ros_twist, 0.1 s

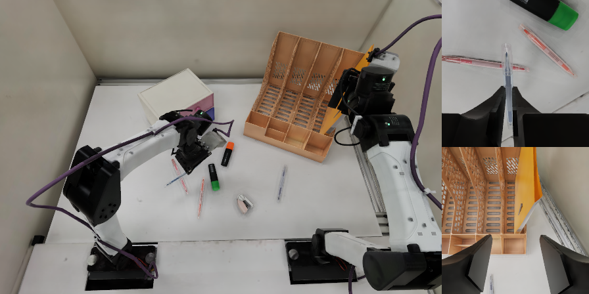R 350 -366 337, 83 -38 -41, -42 -91 0, 60. L 263 103 95, 7 -13 -99, -81 -58 2, 10. Camera -109 11 856, 52 -2 -86, -2 -100 1

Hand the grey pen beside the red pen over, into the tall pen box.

right_twist: {linear: {x: -0.072, y: 0.231, z: -0.061}, angular: {x: -1.03, y: -0.27, z: 0.98}}
right_gripper: {position: 0.060}
left_twist: {linear: {x: 0.084, y: -0.146, z: 0.031}, angular: {x: -0.02, y: -0.10, z: 0.11}}
left_gripper: {position: 0.000}
